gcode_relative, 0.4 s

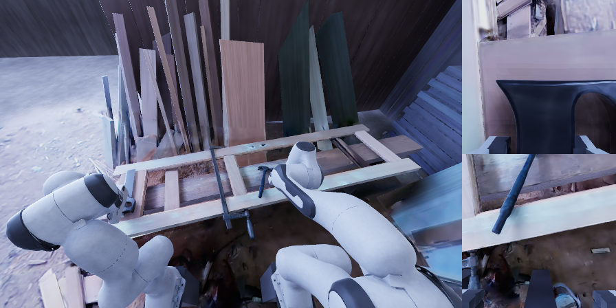R 334 -308 315, 2 1 -100, -1 -100 -1, 77. L 336 590 109, -9 1 -100, 99 12 -8, 39. Camera -126 -14 1059, 68 -2 -74, -4 -100 -1

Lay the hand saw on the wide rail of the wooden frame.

T1 G91 G1 X0.0 Y0.0 Z0.0 A0.0 B0.0 C0.0 S78.0
T2 G91 G1 X0.1 Y0.5 Z-3.8 A0.0 B0.0 C0.0 S0.0
